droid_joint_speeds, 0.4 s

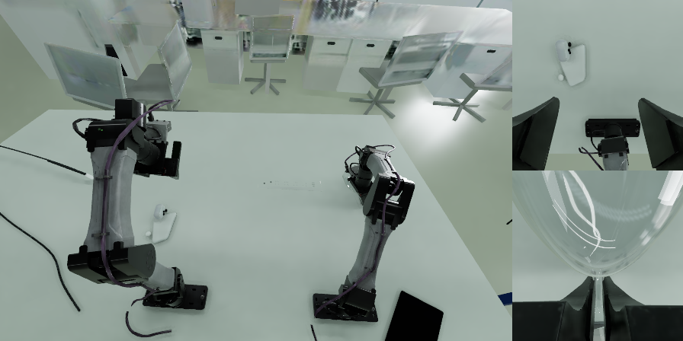R joints -15 139 115 -67 11 -30, 408 -433 26, -5 -19 -98, 28 -95 17, 6. L joints 11 86 110 -87 5 11, 279 321 315, 47 0 -88, -2 -100 -1, 87. Camera -107 28 848, 62 1 -78, 6 -100 3

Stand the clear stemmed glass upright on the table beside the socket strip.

[-0.01, -0.04, -0.01, 0.00, -0.02, 0.00, 1.00, 0.00, 0.00, 0.00, 0.00, 0.00, 0.00, 0.00]
